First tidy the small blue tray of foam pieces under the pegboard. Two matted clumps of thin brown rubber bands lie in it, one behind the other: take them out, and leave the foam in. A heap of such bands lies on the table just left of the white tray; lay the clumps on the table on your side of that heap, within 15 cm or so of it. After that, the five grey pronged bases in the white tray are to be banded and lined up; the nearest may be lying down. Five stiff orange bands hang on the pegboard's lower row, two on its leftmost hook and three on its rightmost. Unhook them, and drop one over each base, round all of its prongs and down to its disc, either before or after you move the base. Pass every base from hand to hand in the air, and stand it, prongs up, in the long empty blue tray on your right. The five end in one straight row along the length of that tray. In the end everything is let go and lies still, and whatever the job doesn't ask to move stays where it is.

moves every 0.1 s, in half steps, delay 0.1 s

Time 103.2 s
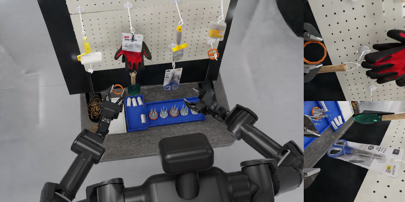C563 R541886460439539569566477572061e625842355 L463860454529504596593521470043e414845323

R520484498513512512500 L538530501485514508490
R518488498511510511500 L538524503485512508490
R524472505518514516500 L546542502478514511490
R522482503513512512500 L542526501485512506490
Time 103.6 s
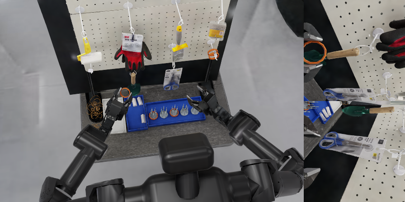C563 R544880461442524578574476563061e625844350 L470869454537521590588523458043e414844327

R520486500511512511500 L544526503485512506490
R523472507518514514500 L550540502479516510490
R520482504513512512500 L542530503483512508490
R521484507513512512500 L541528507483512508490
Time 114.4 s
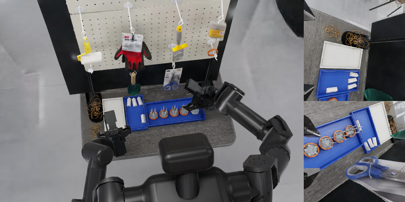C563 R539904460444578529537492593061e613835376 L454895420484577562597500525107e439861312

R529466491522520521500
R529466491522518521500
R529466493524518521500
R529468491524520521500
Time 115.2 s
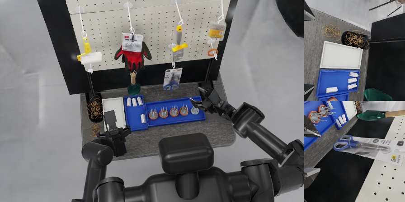C563 R548886461439540568565477572061e628839355 L454895420484577562597500525107e439861312

R522466501523520523500
R522466505524518521500
R523464509522518521500
R523462513522520521500
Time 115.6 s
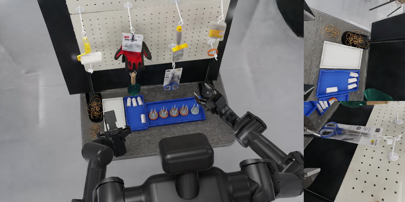C563 R553877462444517581578476558061e626844347 L454895420484577562597500525107e439861312

R522460517524520521500
R520460517523518523500
R520458519523520523500
R521456523526520521500
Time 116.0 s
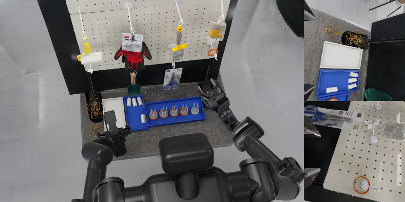C563 R557868466455494589588480543061e621849345 L454895420484577562597500525107e439861312

R519456524526520521500
R521452529525520523500
R518448530525520523500
R520448531525520523500
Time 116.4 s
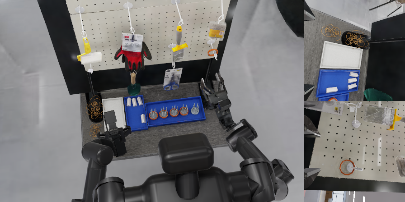C563 R561860469468474591595486529061e612854346 L454895420484577562597500525107e439861312

R520446531525520523500
R517456528522516519500
R513460526518514516500
R508476517509508509500
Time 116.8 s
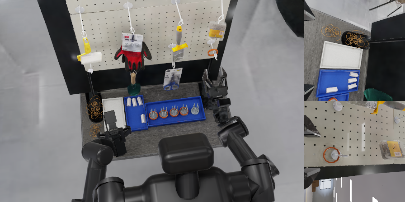C563 R565850474486453587599498514061e599857354 L454895420484577562597500525107e439861312

R501488508
R504496502
R504498502
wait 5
R498492516
R494484532
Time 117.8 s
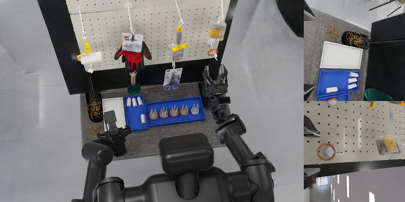C563 R566848476490451586599500512061e595856357 L454895420484577562597500525107e439861312

R490472545
R490466553
R490468547
R491472537
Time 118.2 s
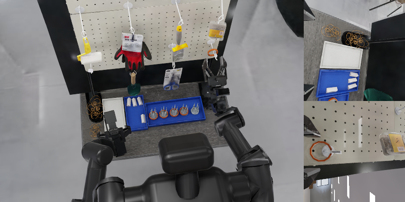C563 R565844484490451587599500512061e593854363 L454895420484577562597500525107e439861312

R494486519502500500460e497484526
R495494507502500500460e502490514
R496500502500500498460
R500500500500500500460
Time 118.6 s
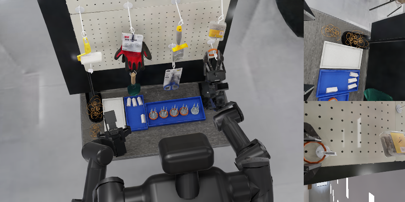C563 R564841489490450586599500512043e591851368 L454895420484577562597500525107e439861312

R498500498500500500460
R498500498500500500460
R498486498
R500472496
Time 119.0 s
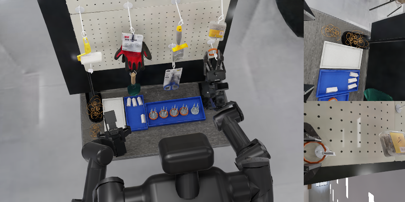C563 R564840489490450586599500511043e593852367 L454895420484577562597500525107e439861312

R504468466496498500490
R509478439492498497490
R508496449494498497490
R508506449494498497490
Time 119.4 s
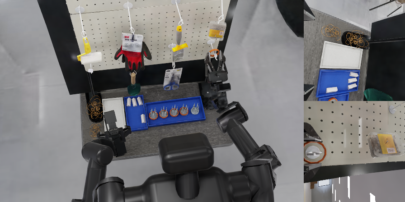C563 R564834482489453587599499512043e602853359 L454895420484577562597500525107e439861312

R508506436490498497490
R507506438490496497490
R502528452483494492490
R499548460473492489490
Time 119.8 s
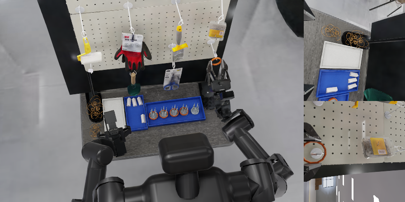C563 R565836472486459590599498514043e612853350 L454895420484577562597500525107e439861312

R494560469467490486490
R490564481467490486490
R485564488467490486490
R485566488467490486490
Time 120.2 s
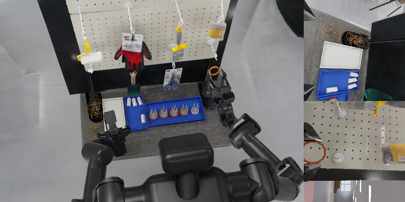C563 R564848468478482596597493521043e622848344 L454895420484577562597500525107e439861312

R485562488467488486490
R487562488467488486490
R487560490467490486490
R485558492467490486490e509490511
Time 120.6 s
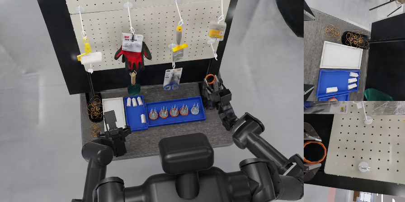C563 R561862466470509595595490531043e628844344 L454895420484577562597500525107e439861312

R483554494469490488490e502492516
R485552494469490488490
R484554496469488486490
R484552498469490486490
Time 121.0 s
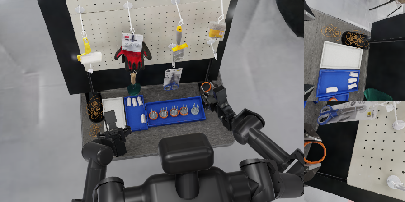C563 R558876463466534587591490540043e628842348 L454895420484577562597500525107e439861312

R486554498469490488490
R482554498469490488490
R482556500469490488490
R478552501469490488490
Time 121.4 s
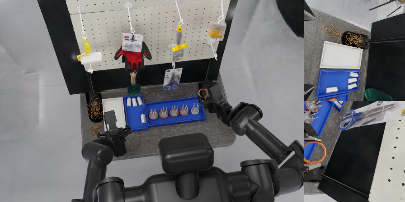C563 R556890461464558574587492549043e626840355 L454895420484577562597500525107e439861312

R480552502469490488490
R479546504471492490490
R485526504483494494490
R485520506489496495490
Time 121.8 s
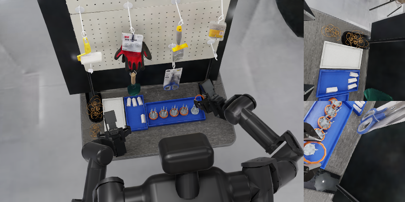C563 R554901460466575557583496555043e619840365 L454895420484577562597500525107e439861312

R490528503487496494490
R488528501486494496490
R492520503490496497490
R494516503492498497490
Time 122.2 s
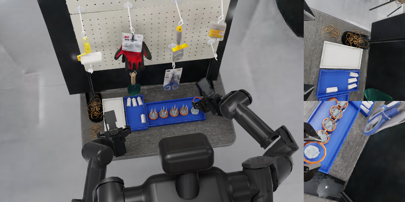C563 R552907460467581549581498558043e615840370 L454895420484577562597500525107e439861312

R494512501494498497490
R496512503494498497490
R496512503
R496512503496498500490
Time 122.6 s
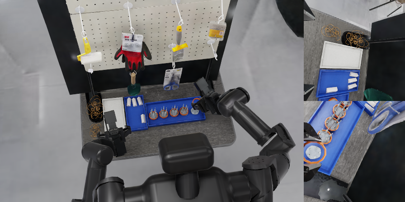C563 R552910461468584544581499559043e613839372 L454895420484577562597500525107e439861312

R496512502496498500490
R496504502
R496500502
R496498500
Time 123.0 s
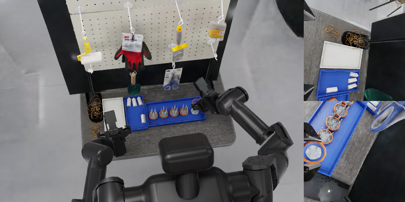C563 R552912461468585543580500559043e611839374 L454895420484577562597500525107e439861312

R496498500
R496498500
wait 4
R500510502
R500522502
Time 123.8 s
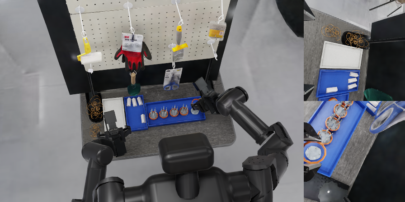C563 R552912461468585543580500560043e611839374 L454895420484577562597500525107e439861312

R500532500
R500534498
R500532496
R501530494
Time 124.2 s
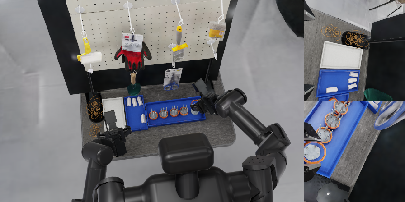C563 R552916462468584543580500559043e609840374 L454895420484577562597500525107e439861312

R500520496498500500514
R501510494498500500507
R500504498500500500505
hold
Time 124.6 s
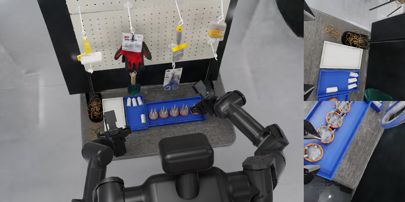C563 R551920461468585543580500559050e608841373 L454895420484577562597500525107e439861312

hold
hold
R502488498
R502472496
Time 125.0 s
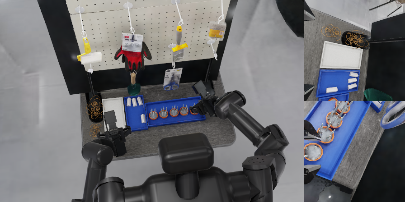C563 R551920461468585542580500560049e609841373 L454895420484577562597500525107e439861312

R497444494502502500540
R494428487502504500540
R478420467507514505540
R466424450511522505528
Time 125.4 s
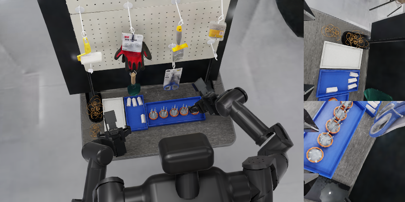C563 R550908459470584545582499557084e611841371 L454895420484577562597500525107e439861312

R459442437507520507516
R459450441507518509507
R471462458505512507500
R478478467503508504500e480528469
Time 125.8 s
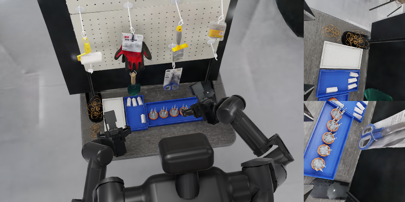C563 R544896449474580554590499544106e611847363 L454895420484577562597500525107e439861312

R490488487e484518482
R491498493
hold
hold
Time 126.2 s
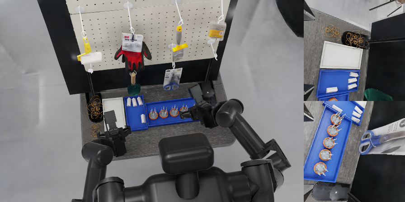C563 R542894446475579556591500542106e609851359 L454895420484577562597500525107e439861312

hold
hold
hold
hold
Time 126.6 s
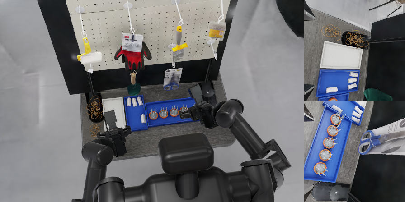C563 R541894446475579556591500542106e609851359 L454895420484577562597500525107e439861312

hold
hold
hold
hold
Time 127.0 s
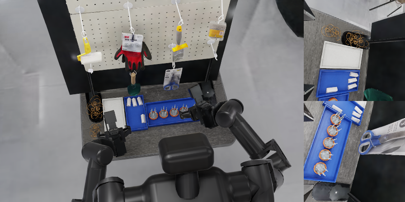C563 R541894446475579556591500542106e609851359 L454895420484577562597500525107e439861312

hold
hold
hold
hold
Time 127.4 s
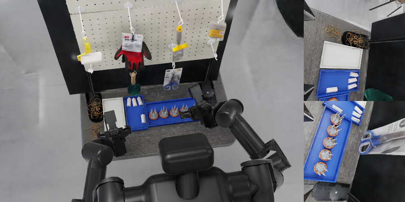C563 R541894446475579556591500542106e609851359 L454895420484577562597500525107e439861312

done
